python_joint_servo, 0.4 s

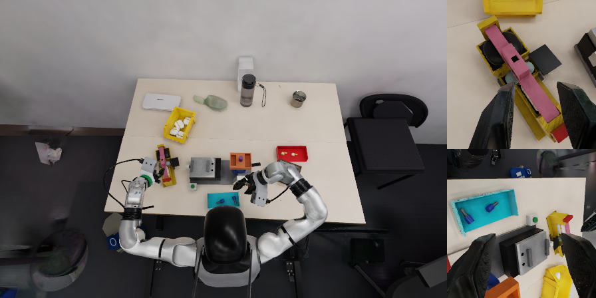R joints -111 -81 85 -3 42 -53 71, 205 -59 230, -19 65 -74, 14 76 64, 56. L joints -34 86 -10 6 -68 45 -25, 348 286 127, 71 -27 -65, -37 -93 -2, 35. Camera 2 0 1058, 41 0 -91, -4 -100 -2
right.servo_j([-1.936, -1.409, 1.475, -0.058, 0.737, -0.932, 1.240])
right.gripper.move(0.056)
left.servo_j([-0.585, 1.505, -0.173, 0.107, -1.178, 0.780, -0.440])
left.gripper.move(0.035)

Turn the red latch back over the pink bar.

left.servo_j([-0.654, 1.528, -0.319, 0.332, -0.872, 0.476, -0.968])
left.gripper.move(0.036)
